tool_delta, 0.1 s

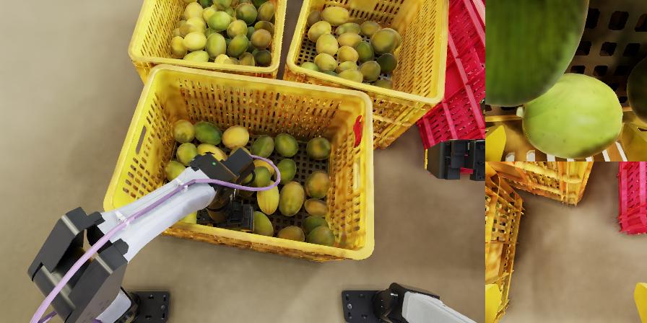R 392 449 185, 1 89 45, 100 -2 1, 93. L -33 701 99, 15 94 -29, 99 -16 -3, 79. Camera 753, 0 93 36, 100 0 0

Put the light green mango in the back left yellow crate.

L509505509498504500500
